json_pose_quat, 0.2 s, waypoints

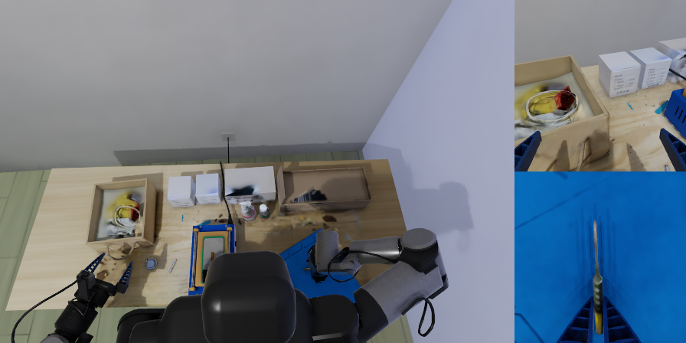R 193 -259 29, 0 0 -100, -100 -2 0, 7. L 242 421 196, 91 -34 -25, -34 -94 3, 101. Camera 32 -46 1205, 45 -3 -89, -7 -100 -1
{"right": {"position": [0.193, -0.259, 0.029], "rotation": [0.000, -0.713, 0.701, -0.002], "gripper": 0.007}, "left": {"position": [0.242, 0.421, 0.196], "rotation": [0.116, 0.781, -0.129, 0.599], "gripper": 0.101}}

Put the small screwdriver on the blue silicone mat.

{"right": {"position": [0.191, -0.260, 0.023], "rotation": [0.000, -0.713, 0.701, -0.001], "gripper": 0.000}}
